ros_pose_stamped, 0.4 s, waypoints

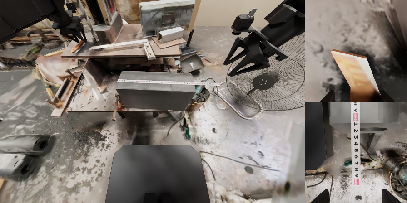R 470 -221 253, 2 35 -94, 100 -5 0, 49. L 739 395 200, 26 -1 -96, -5 -100 0, 40. Base. Camera 221 23 466, 50 1 -86, 1 -100 -1
right_pose: {position: {x: 0.4705, y: -0.2206, z: 0.2535}, orientation: {x: -0.714, y: -0.677, z: -0.129, w: 0.124}}
right_gripper: {position: 0.0490}
left_pose: {position: {x: 0.7389, y: 0.3954, z: 0.1997}, orientation: {x: 0.991, y: -0.023, z: 0.132, w: 0.001}}
left_gripper: {position: 0.0405}
base: {forward: 0.0000, left: 0.0000, turn_left: 0.000}

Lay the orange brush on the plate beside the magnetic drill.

right_pose: {position: {x: 0.4704, y: -0.2206, z: 0.2534}, orientation: {x: -0.714, y: -0.676, z: -0.129, w: 0.124}}
right_gripper: {position: 0.0497}
left_pose: {position: {x: 0.7377, y: 0.3883, z: 0.1877}, orientation: {x: 0.992, y: -0.027, z: 0.122, w: 0.003}}
left_gripper: {position: 0.0000}
